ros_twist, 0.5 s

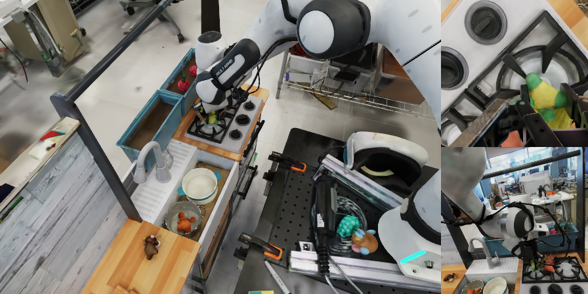R 633 -267 171, 0 0 -100, 64 76 0, 40. Camera 286 422 1017, 25 -55 -80, -91 -41 0

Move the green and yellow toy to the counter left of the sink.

twist: {linear: {x: 0.002, y: 0.000, z: 0.053}, angular: {x: 0.00, y: 0.00, z: 0.00}}
gripper: {position: 0.000}
